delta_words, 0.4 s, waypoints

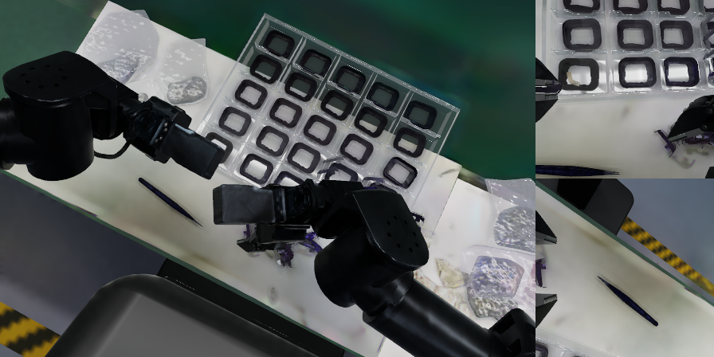R -33 780 76, -53 84 -6, -4 4 100, 47. L -133 780 207, 26 96 2, -51 15 -84, 8. Camera 859, 0 98 19, 100 0 0

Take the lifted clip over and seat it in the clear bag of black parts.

R left 7 down 21 tipaway 4 ccw 4 tipright 16 close 1 L right 10 down 22 away 17 tipnear 1 tipleft 15 close 8
